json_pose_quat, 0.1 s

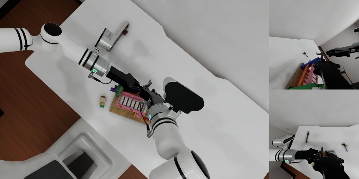R 405 -2 265, 32 42 -85, 26 -90 -35, 24. L 393 20 222, 25 -90 -37, -49 -44 75, 9. Camera 319 -14 843, 9 9 -99, 68 -73 0
{"right": {"position": [0.405, -0.002, 0.265], "rotation": [0.202, -0.956, -0.098, -0.188], "gripper": 0.024}, "left": {"position": [0.393, 0.020, 0.222], "rotation": [0.506, 0.813, -0.148, 0.245], "gripper": 0.009}}

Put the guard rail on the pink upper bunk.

{"right": {"position": [0.405, -0.001, 0.265]}, "left": {"position": [0.395, 0.020, 0.223], "rotation": [0.508, 0.811, -0.148, 0.247], "gripper": 0.000}}
